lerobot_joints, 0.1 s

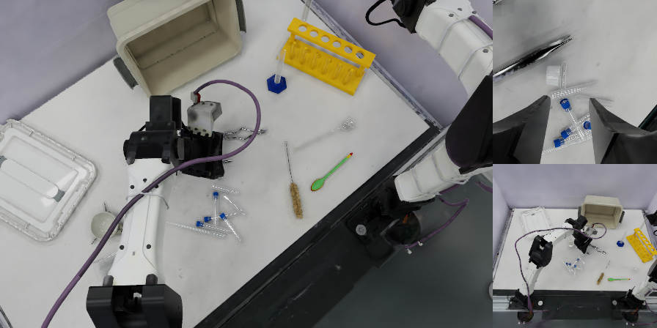R joints -32 97 75 4 -52 -14, 467 -442 266, 92 36 -17, -37 93 0, 16. L joints -38 134 117 -60 27 12, 332 -39 73, -11 -47 -87, -78 -51 38, 38. Camera 149 5 791, 19 -15 -97, -64 -77 -1
{"right_j1.pos": -31.8, "right_j2.pos": 97.1, "right_j3.pos": 75.4, "right_j4.pos": 4.3, "right_j5.pos": -51.8, "right_j6.pos": -13.9, "right_grip.pos": 17, "left_j1.pos": -38.0, "left_j2.pos": 133.7, "left_j3.pos": 116.9, "left_j4.pos": -60.2, "left_j5.pos": 26.7, "left_j6.pos": 11.6, "left_grip.pos": 41}

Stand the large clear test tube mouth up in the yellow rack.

{"right_j1.pos": -31.9, "right_j2.pos": 97.4, "right_j3.pos": 74.5, "right_j4.pos": 5.0, "right_j5.pos": -51.5, "right_j6.pos": -13.9, "right_grip.pos": 0, "left_j1.pos": -38.0, "left_j2.pos": 133.7, "left_j3.pos": 116.9, "left_j4.pos": -60.2, "left_j5.pos": 26.7, "left_j6.pos": 11.6, "left_grip.pos": 40}
